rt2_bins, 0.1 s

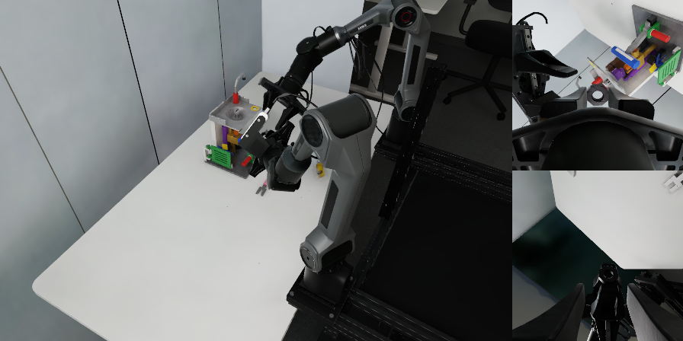R 285 14 243, 4 86 -51, -71 -33 -62, 44. L 275 64 220, 61 -74 -29, 35 57 -74, 25. Camera -106 758 851, 37 -63 -69, -86 -51 0

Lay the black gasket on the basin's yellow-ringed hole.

0 128 128 128 128 128 128 142 128 128 128 128 128 128 255
